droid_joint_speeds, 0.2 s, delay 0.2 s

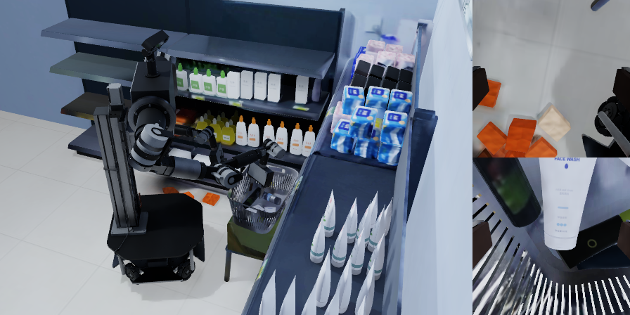R joints 150 -110 -114 -29 13 103 -4, 548 -84 -492, -20 -9 -98, 55 -84 -3, 74. L joints -69 -96 126 -110 20 83 -16, 386 289 -614, 21 -6 -98, -26 -96 0, 74. Torso joints 494. Base. Head -27 39. Camera 289 -1870 966, 7 82 -56, 100 -9 0

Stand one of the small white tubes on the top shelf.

[0.04, -0.02, -0.06, 0.12, 0.05, -0.08, 0.01, 0.00, 0.00, 0.00, 0.00, 0.00, 0.00, 0.00, 0.00, 0.00, 0.000, 0.000, 0.000, 0.00, 0.00, 0.00]
